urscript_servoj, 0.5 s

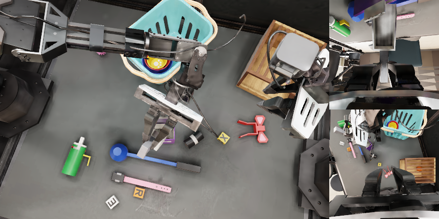R joints -15 -32 32 -1 60 0, 85 -179 251, 14 48 -86, 97 -26 1, 33. L joints 15 36 -20 -50 107 -61, -46 27 173, -83 25 -50, -28 -96 -2, 15. Camera -115 -29 700, 28 8 -96, 24 -97 -1
servoj([-0.2640, -0.5529, 0.5565, -0.0244, 1.0484, 0.0040]) # right
rq_move(136) # right
servoj([0.2685, 0.6234, -0.3454, -0.8720, 1.8733, -1.0568]) # left
rq_move(200) # left

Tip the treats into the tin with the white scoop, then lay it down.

rq_move(134) # right
servoj([0.2763, 0.6383, -0.3557, -0.8886, 1.8759, -1.0546]) # left
rq_move(255) # left
